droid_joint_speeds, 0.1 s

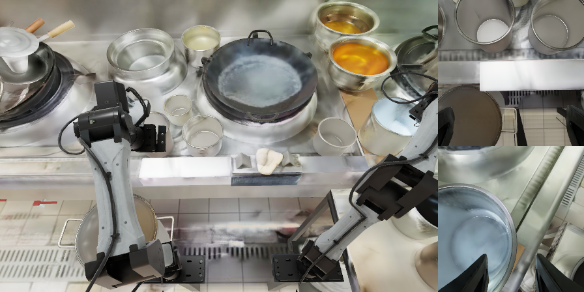R joints -43 115 125 -63 10 14, 349 -576 271, 31 -54 -78, -87 -50 0, 44. L joints 13 77 99 -84 6 12, 276 255 309, 47 0 -88, 0 -100 0, 98. Camera -111 40 859, 56 2 -83, -1 -100 -3

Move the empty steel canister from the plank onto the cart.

[-0.07, 0.16, -0.24, 0.41, -0.04, -0.05, 0.56, 0.00, 0.00, 0.00, 0.00, 0.00, 0.00, 0.00]
